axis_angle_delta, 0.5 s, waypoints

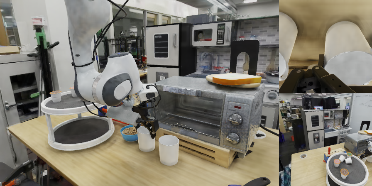R 546 -72 64, 31 -4 -95, 14 99 0, 72. Camera -31 -427 433, 81 52 -28, 53 -85 -5

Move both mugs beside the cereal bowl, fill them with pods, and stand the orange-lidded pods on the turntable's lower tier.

position: -0.2 0.0 0.2; rotation: -0.05 1.00 0.05 0.4; gripper: 8.9
